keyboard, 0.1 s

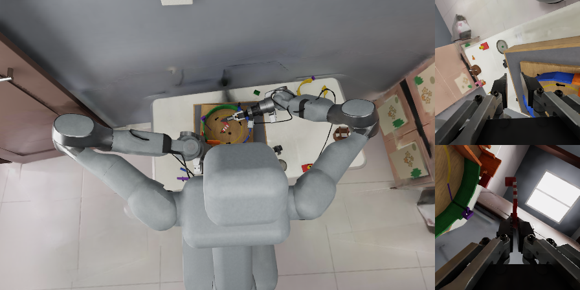R 21 1051 461, -95 25 -20, -12 -86 -50, 8. L 76 1047 278, 65 75 11, -76 63 15, 20. Camera 1316, 0 95 31, 100 0 0

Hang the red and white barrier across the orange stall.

R> x8 L> r2 s2 k2 q2 l3
